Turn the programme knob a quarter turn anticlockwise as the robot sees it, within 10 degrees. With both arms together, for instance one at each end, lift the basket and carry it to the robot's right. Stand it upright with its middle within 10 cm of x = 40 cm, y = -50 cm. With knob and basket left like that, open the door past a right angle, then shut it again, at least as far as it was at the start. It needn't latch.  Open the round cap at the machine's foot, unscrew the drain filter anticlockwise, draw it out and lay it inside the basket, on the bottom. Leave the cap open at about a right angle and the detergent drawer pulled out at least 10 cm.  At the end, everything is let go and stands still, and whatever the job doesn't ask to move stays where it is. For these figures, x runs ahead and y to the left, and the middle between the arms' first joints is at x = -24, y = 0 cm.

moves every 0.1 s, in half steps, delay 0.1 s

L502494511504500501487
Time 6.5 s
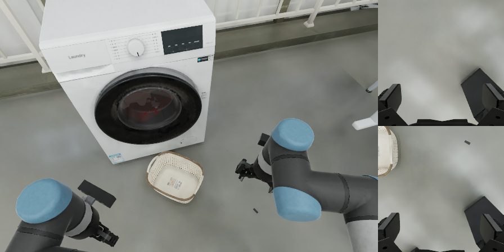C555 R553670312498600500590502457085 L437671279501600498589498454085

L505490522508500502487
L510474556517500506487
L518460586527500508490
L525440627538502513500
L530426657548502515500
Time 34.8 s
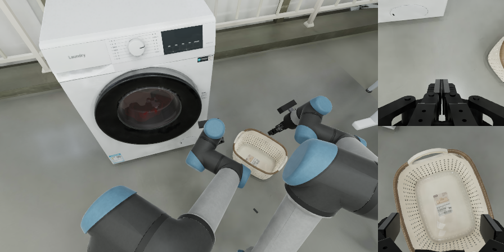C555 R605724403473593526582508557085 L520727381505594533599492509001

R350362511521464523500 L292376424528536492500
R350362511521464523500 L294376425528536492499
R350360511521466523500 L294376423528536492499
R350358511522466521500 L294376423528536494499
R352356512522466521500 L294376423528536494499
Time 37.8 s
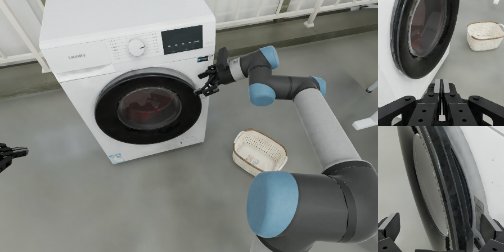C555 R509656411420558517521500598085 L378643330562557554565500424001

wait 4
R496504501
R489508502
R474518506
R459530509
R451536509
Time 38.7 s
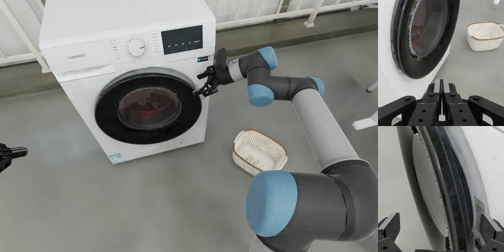C555 R507658411420557517521500598085 L378643330562557554566500424001

R447542507
R451540501
R455538498
R464530496
R473524494
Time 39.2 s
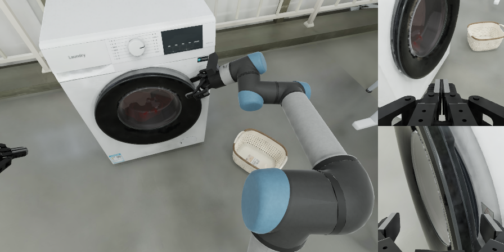C555 R499664411420557517521500598085 L378643330562557554566500425001

R484516490
R491510486
R498506471
R503502460500502500500
R508496436500504500500
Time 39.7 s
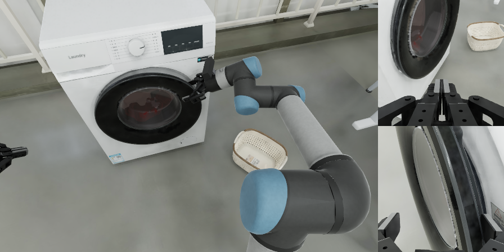C555 R497667409420557517521501598085 L378643330562557554566500424001

R510490418502506500500
R511486390502508498500
R510486367502510498500
R504484347502512498500
R497484333502512498500
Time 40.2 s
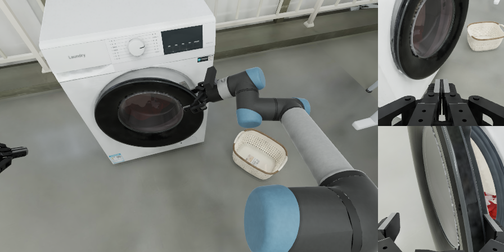C555 R498667395421558519525501597085 L378643330562557554566500424001

R488484325504512501500
R479486321504512501500
R469486319504512501500
R461486319504512499500
R450488323502512498500
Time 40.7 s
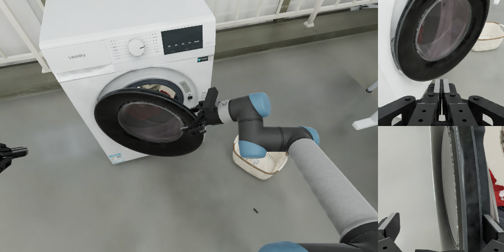C555 R496667369422557525531501595085 L378643330562557554566500424001

R443488325502512498500
R434488329502512500500
R427488332502512500500
R418488336504512501500
R411488340504514501500
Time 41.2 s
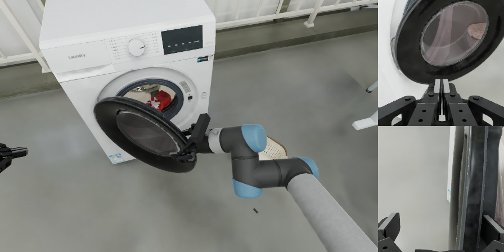C555 R486667344424558529537501593085 L378643330562557554566500424001

R401488347504514501500
R396488352504514501500
R389488358504512501500
R383488363504512501500
R376488369504512501500
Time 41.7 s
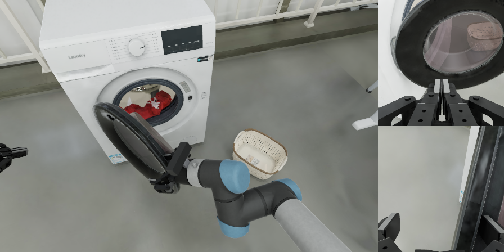C555 R470667322426558535543501590085 L378643330562557554566500424001

R370488374502512500500
R362492383502512502500
R356492392502512502500
R350492401502514502500
R344492409502514502500
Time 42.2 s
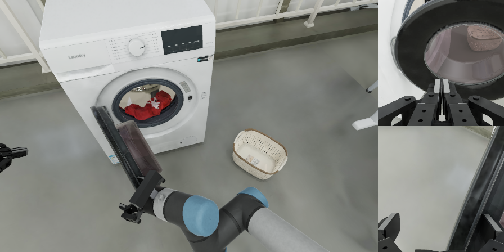C555 R450666304429558539548500587085 L378643330562557554566500424001

R342492417502514502500
R339492425502512500500
R346492437502512500500
R352492446502510500500
R370494458502510500500
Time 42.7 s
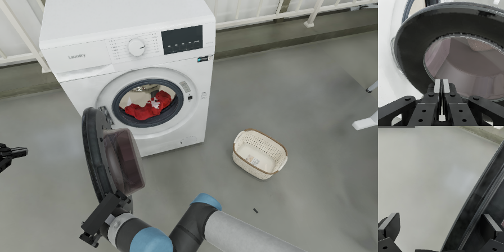C555 R425666292432558544554500584085 L378643330562557554566500424001

R385494466502508502500
R405496475500506502500
R418496482500506502500
R437496488
R453494491
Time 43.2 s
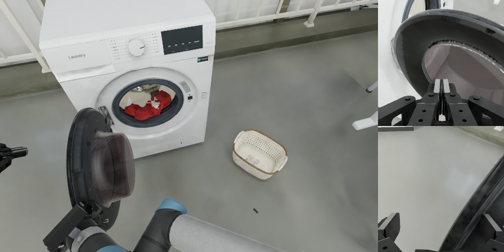C555 R411666288433558546557500582085 L378643330562557554566500424001

R468494495
R482494498
R490496500
R494496501
R496496501
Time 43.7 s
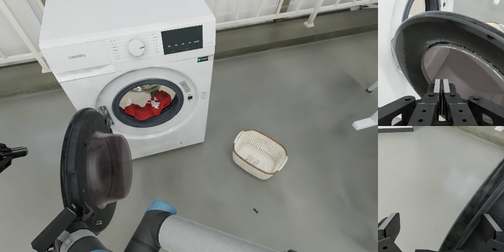C555 R408666287433558547558500582085 L378643330562557554566500424001

R498496502
R498496502
R500496502
hold
hold
hold
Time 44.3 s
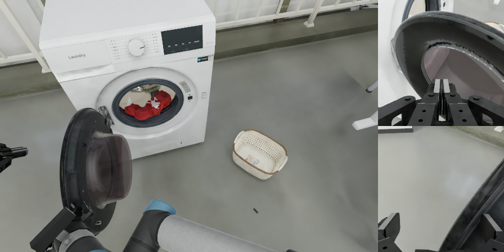C555 R407665288433557547558500582085 L378643330562557554566500424001

hold
R512498503
R521496505
R551492509 L504502501
R579486514 L509504504
R612478521 L523510507
R638474525 L536518512
R661482532497500497460 L554524516
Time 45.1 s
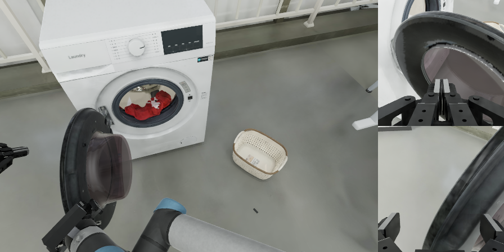C555 R417665290434558547558500582085 L379644331562557554566500424001

R674492537491498494460 L565530519
R688516547480498489460 L575534521
R697536555471496485490 L579536522500502500499
R701556562458498488460 L581536522
R704572567449500491460 L583534521
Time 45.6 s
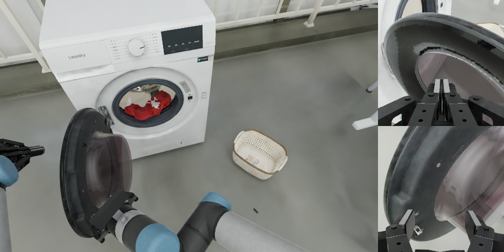C555 R444668298437566540557505582044 L389648334562557554565500424001

R703582571442504501460 L586528519500496500499
R703588574439508509460 L587522515500494502499
R697592579439516525468 L591516514498488502499
R693596582438522537483 L595510513498486500499
R683598588443528553494 L603506517498480500499
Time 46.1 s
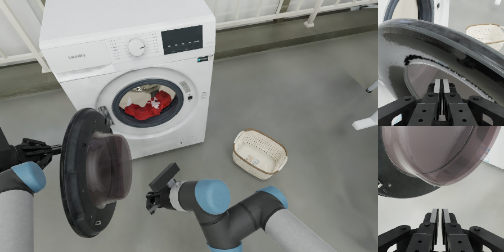C555 R474682310436574520559531574004 L402652337561557555567500426001

R674600591449534564500 L610502523500478500499
R661600594458538577500 L618502531500474500499
R650602597465540582500 L625500538500472500499
R638604599474542588500 L627500547500470500499
R627604600483544593499 L627500555500468498499
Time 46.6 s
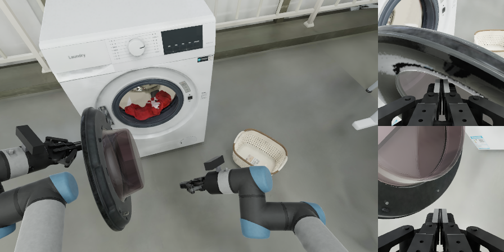C555 R499698324416552517552568552001 L419652342553558562576500435001

R614606602491544594499 L623498563500468498499
R604606601497544596499 L620498570500468498499
R592612603501544597499 L613498579500468498499
R583616603503544597499 L608498586502466500499
R570626608501546595499 L600500594502466500499
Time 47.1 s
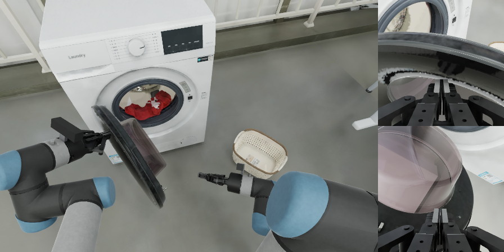C555 R515716342407503536518590540001 L438652354541558571587500450001

R562636616499548594499 L594500601502466500499
R545650627492554588499 L586500608500466498499
R529664634485558583499 L581500615500468498499
R506676637476562570499 L572500619500468498499
R489684641466564558499 L563500623500468500499
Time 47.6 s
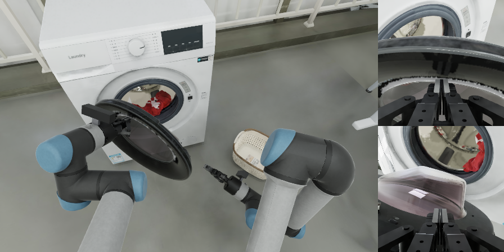C555 R521734359425467557487592537001 L450652368529557576593500464001

R464690642456566539499 L553500621500470500499
R444692641448566523499 L545500619500470500499
R422690636442564503499 L535500610500472500499
R405686632438562486499 L528502603500476500499
R397676620438556474499 L521502591500478500499
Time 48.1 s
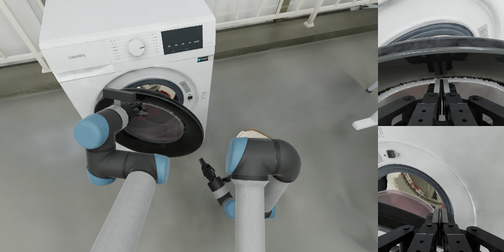C555 R512764383457477587483597517001 L456652387516557580598500480001

R393668611440548464499 L514502581500480500499
R407650596453536465499 L511502570500482500499
R419636584464526469499 L506502563500484500499
R442612567476516478499 L504504554500488500499
R461592553487510487499 L504504548500488500499
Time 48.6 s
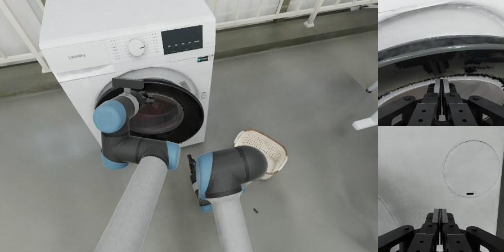C555 R500784397472503596498600496001 L458652397510557582599500488001

R476566535494506492499 L501504541500490500499
R486546524497502495499 L500504535500492500499
R493530513 L500504529498494500499
R497518505 L501504525
R500510502 L500504518498496500499
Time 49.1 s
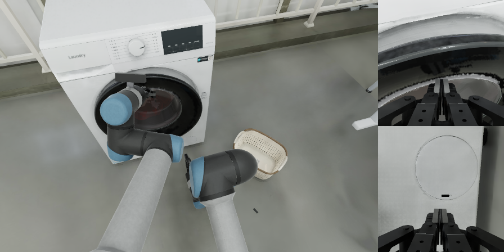C555 R497792402474507596502600494001 L458652402506557582600500492001

R500506500 L501504515
R500506498 L500502508
R500504498 L501502506
L502502502
L502504502
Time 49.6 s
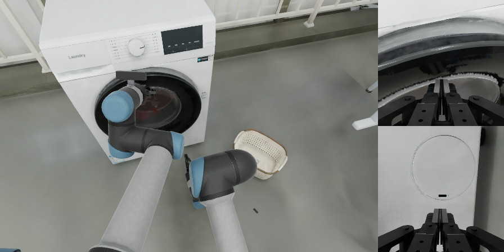C555 R497793402474507596502600493001 L457652404505557582600500493001

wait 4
L503496495
L505492487
L507480469
L509468453
L501442433500500500540
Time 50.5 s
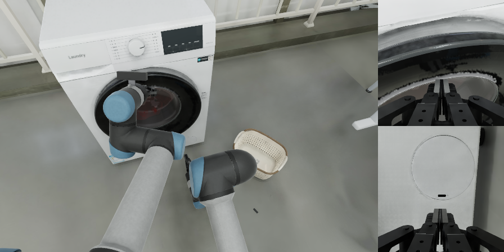C555 R497793402474507596502600493001 L458651402505558582600500493001

L494418419502500500540
L471400418504500509540
L453390420508500520540
L429400433513502544540
L409412447520504566540
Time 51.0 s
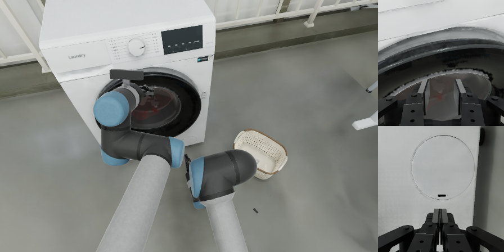C555 R497793402474507596502600493001 L455638391502556583600505493041

L394432462525504588540
L383446472530504603540
L380454479534504614534
L377460482534504621521
L377464482536504623507
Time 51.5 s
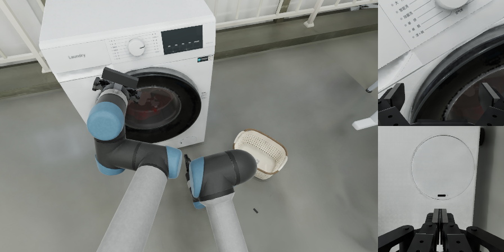C555 R497793402474507596502600493001 L440629387481538590585553495081

L374468484535504625500
L374470484535504625500
L375472482535504625500
L379474489535502619500
L386476495532502612500
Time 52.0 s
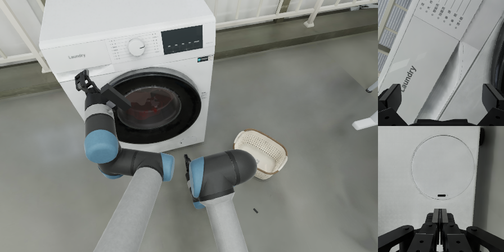C555 R497793402474507596502600493001 L422624386470504595536593508085

L404482507527502590500
L420486517521502570500
L444492522514500546500
L462496524508500528500
L476498517505500515500
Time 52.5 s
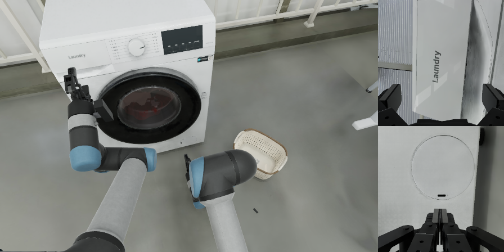C555 R497793402474507596502600493001 L410622388474481595498598519085

L485498511502500509500
L490498506
L494498501
L494498499
L496498499
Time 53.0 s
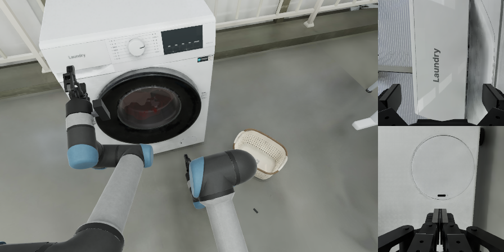C555 R497793402474507596502600493001 L408622390475480595495598520085

L496498499
hold
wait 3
L498498510
L495494521
L488490542
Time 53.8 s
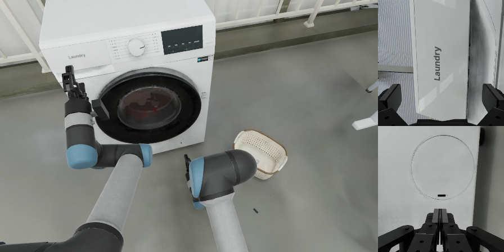C555 R497793402474507596502600493001 L408621391475479595494598520085

L482486560
L480486571
L479488575
L482490572
L483492566
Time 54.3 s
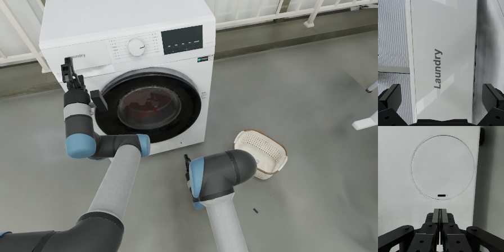C555 R497793402474507596502600493001 L405619400475479595494598520085

L485494556
L487494546
L493494533
L495492523
L497492514
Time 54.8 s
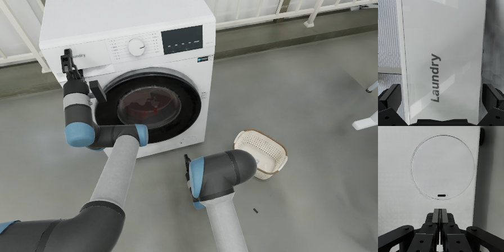C555 R497793402474507596502600493001 L403618407475479595494598520085

L498494508
L499496504
L500496502
hold
hold
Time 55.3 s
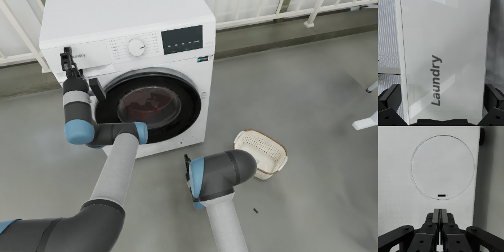C555 R497793402474507596502600493001 L403618408475480595494598520085

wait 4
L502496498
L502496498
L503496495
L504496493
L505496489
L505496485
L507496479
L508496473
L513496462
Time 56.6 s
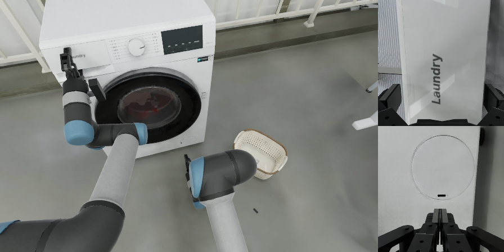C555 R497793402474507596502600493001 L403618406475480595494598519085

L515496452
L520496437
L523496423
L526496412
L527496406
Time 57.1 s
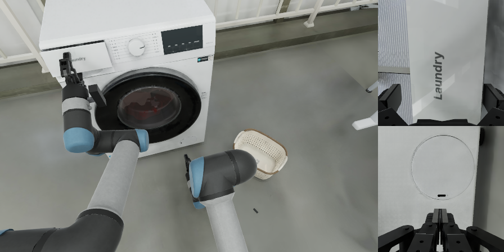C555 R497793402474507596502600493001 L405618398475480595495598519085

L528496402
L529496400
L528496402
L528496404
L524496419
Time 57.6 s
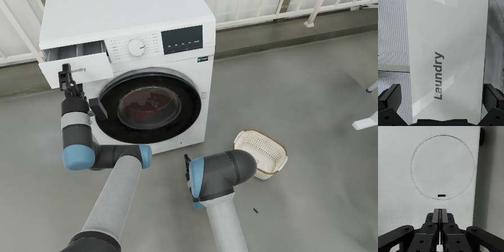C555 R497793402474507596502600493001 L409618384475480595495598519085

L519496435
L514496456
L509496471
L506494483
L505494489
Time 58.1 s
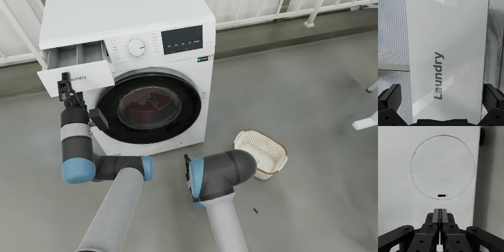C555 R497793402474507596502600493001 L411618377475480595495598519085

L504494491
L504494493
L504496493
L503496495
L503496497
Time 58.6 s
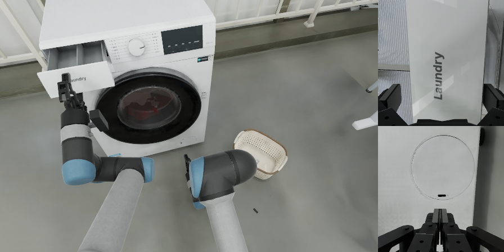C555 R497793402474507596502600493001 L411618376475480595494598519085

L502496498
L500496500
L500496500
L500496500
R494502507 L502498500
R491502512 L502500500
R476506532504502501499 L500504500
R465512547506502501499 L500508500
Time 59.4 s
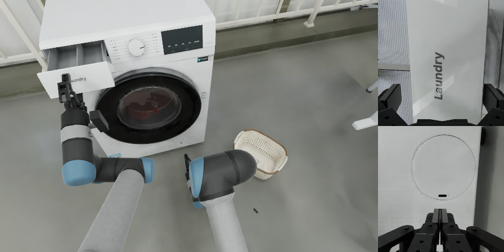C555 R496792403474506596502600494001 L411618376475480595494598519085

R453520563508502502499 L502512500
R444528574509500504499 L502516500
R446530574507500504499 L504516491
R451532571506500501499 L506518483
R463530555 L510522465
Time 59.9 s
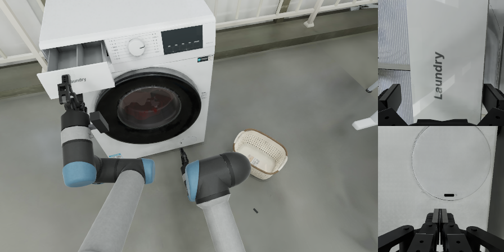C555 R488792416475500597500600500001 L412618374475478594494598521085

R474528543 L513524452
R484526525 L517526434
R491526514 L520526420
R497524503 L521524415
R498524498 L519522414
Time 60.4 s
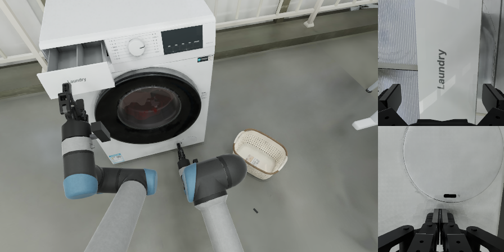C555 R485793422475499597500600501001 L414619365476478594495597522085

R502524492 L516520430
R502526490 L512520445
R502524490 L507518467
R502518492 L504518482
R501512496 L499516494
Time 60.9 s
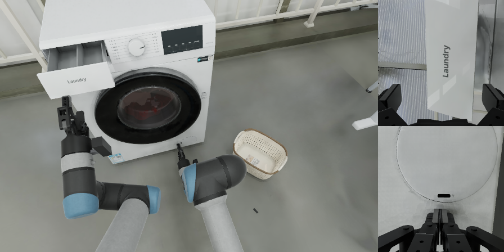C555 R485796421475500597500600500001 L417620356476478594495597522085

R500504498 L498516500
L497516503
R500496502 L497516503
R500494502 L497512503
R500494502 L499510504
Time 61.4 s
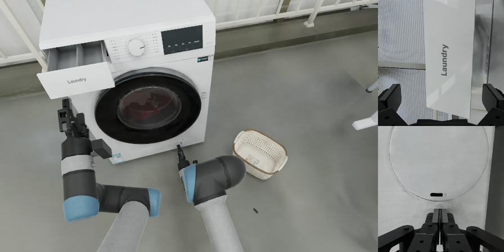C555 R485796420475501597501600500001 L417621355475479595495598521085

R500494502 L499508504
R500494502 L499504504
R500494502
R500494502
R500494502
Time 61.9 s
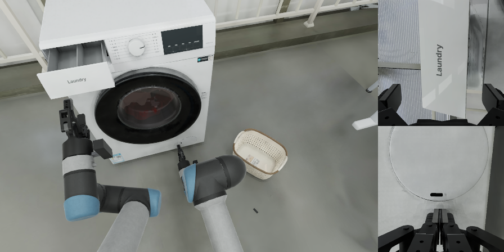C555 R485796420475501597501600500001 L417622356475480595494598519085

R500494502 L498496498
R500496502 L498496498
R500494502 L500496498
R500494502 L500496498
R500494502 L500496498
R500496502 L500496498
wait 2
R500500502
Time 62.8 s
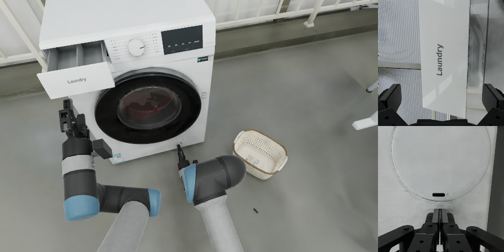C555 R485796421475500597500600500001 L417622356475479595494598520085

R499500504
R500500508
R501500513
R501502513
R503502513
R508504512
R510506508
R515508505
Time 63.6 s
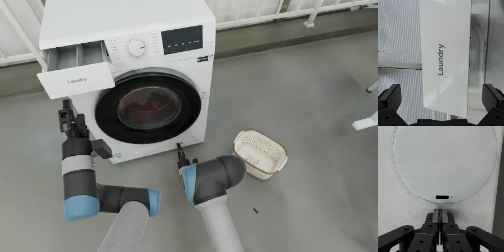C555 R485795423475500597500600500001 L417622356475479595494598520085

R518510504
R516510504
R514510503
R515508499
R515508497
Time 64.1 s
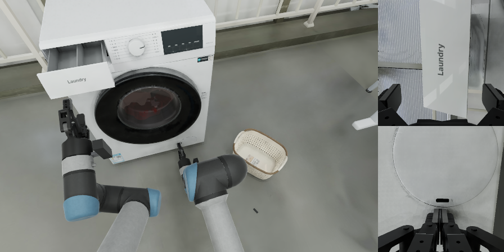C555 R486795423474500596500600500001 L417622356475479595494598520085

R516508493
R515508487
R517508481
R520508476
R518508473
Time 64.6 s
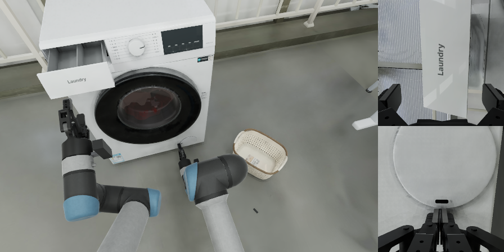C555 R487795421474500597500600500001 L417622356475479595494598520085

R517506471
R506506475
R495506478
R488504491
R484504500
